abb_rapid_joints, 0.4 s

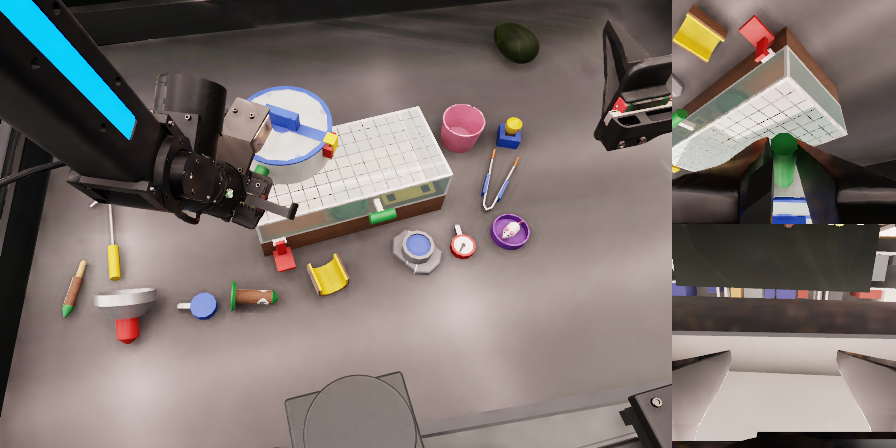R joints -2 9 0 5 1 -1, 253 -257 476, 100 -4 -9, 4 100 -3, 84. L joints -24 130 54 16 5 12, 377 66 185, 39 -28 -88, 59 81 0, 17. Camera 32 38 713, 47 -11 -88, -24 -97 0
T_ROB_R: MoveAbsJ [-1.7,9.2,0.0,4.8,0.9,-1.0], vmax, fine, tool0;
T_ROB_R: g_MoveTo 83.8;
T_ROB_L: MoveAbsJ [-23.9,130.3,54.0,16.0,5.2,11.9], vmax, fine, tool0;
T_ROB_L: g_MoveTo 17.0;

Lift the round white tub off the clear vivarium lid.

T_ROB_R: MoveAbsJ [-1.4,28.5,0.7,22.5,1.1,-0.9], vmax, fine, tool0;
T_ROB_L: MoveAbsJ [-17.8,122.5,52.1,8.7,6.5,15.0], vmax, fine, tool0;
T_ROB_L: g_MoveTo 0.0;
